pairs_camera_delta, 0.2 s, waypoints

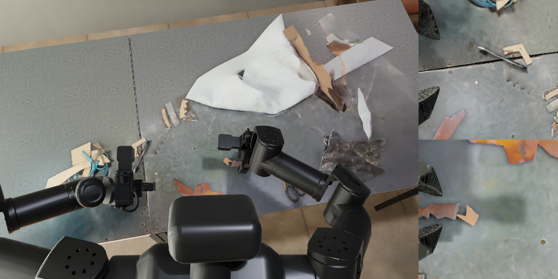R 118 89 1337, -17 36 92, 5 -92 38, 43. L -248 162 1216, -1 8 100, 100 -1 1, 70. Camera 1297, 0 -38 -93

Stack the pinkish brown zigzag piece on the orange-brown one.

R: position x=-2 y=+4 z=+10 rotation rx=-0.1 ry=-0.3 rz=-0.4 grip=+1 | L: position x=+0 y=+0 z=+0 grip=+1
